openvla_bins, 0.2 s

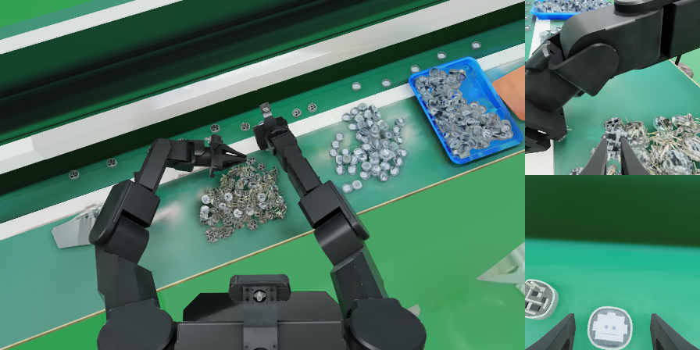R 5 -156 1361, -31 -42 85, 91 -39 14, 51. L -57 -47 1219, 97 4 24, 6 91 -41, 9. Camera 1226, 0 -35 -94

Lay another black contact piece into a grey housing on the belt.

128 128 128 128 129 128 118 128 128 128 128 128 128 21
